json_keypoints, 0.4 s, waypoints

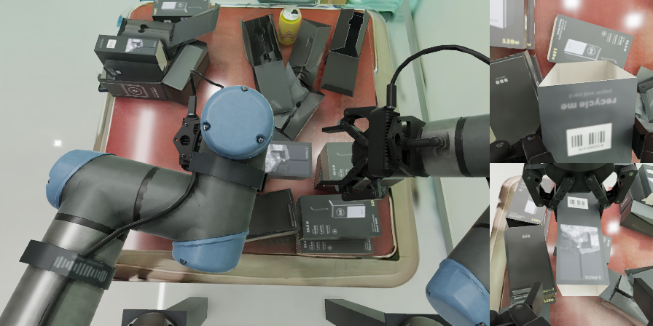R 372 -31 345, 19 64 -75, 98 -4 22, 87. L 392 110 278, 21 -1 -98, 98 -5 21, 68. Camera 185 105 867, 32 1 -95, 1 -100 0
{"right": {"points": [349.1, -107.7, 434.5, 320.2, -29.1, 333.3, 424.7, -33.8, 356.5]}, "left": {"points": [366.1, 111.2, 395.2, 434.7, 108.3, 287.3, 348.8, 112.3, 268.6]}}

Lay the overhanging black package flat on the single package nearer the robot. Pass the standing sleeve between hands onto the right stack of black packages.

{"right": {"points": [363.0, -57.8, 374.7, 334.1, 20.8, 273.4, 438.8, 16.0, 296.8]}, "left": {"points": [366.2, 111.4, 395.0, 415.8, 109.3, 283.0, 367.6, 111.6, 272.5]}}
